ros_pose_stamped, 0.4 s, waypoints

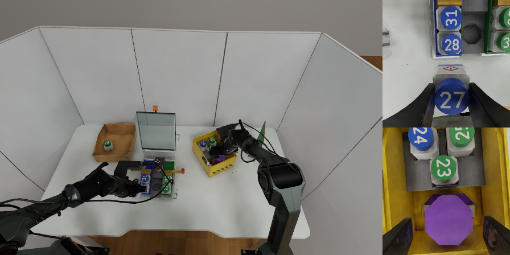R 434 -193 125, 32 16 -94, 39 -92 -2, 69. L 228 174 157, 30 -15 -94, -9 -99 12, 33. Camera -103 -45 923, 65 -1 -76, 1 -100 2
right_pose: {position: {x: 0.4343, y: -0.1934, z: 0.1246}, orientation: {x: -0.964, y: -0.195, z: -0.174, w: 0.046}}
right_gripper: {position: 0.0693}
left_pose: {position: {x: 0.2282, y: 0.1743, z: 0.1567}, orientation: {x: 0.985, y: -0.035, z: 0.157, w: 0.069}}
left_gripper: {position: 0.0325}

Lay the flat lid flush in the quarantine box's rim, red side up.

right_pose: {position: {x: 0.4415, y: -0.2250, z: 0.1757}, orientation: {x: -0.970, y: -0.139, z: -0.194, w: 0.038}}
right_gripper: {position: 0.0633}
left_pose: {position: {x: 0.2206, y: 0.1606, z: 0.1185}, orientation: {x: 0.979, y: -0.031, z: 0.168, w: 0.109}}
left_gripper: {position: 0.0000}
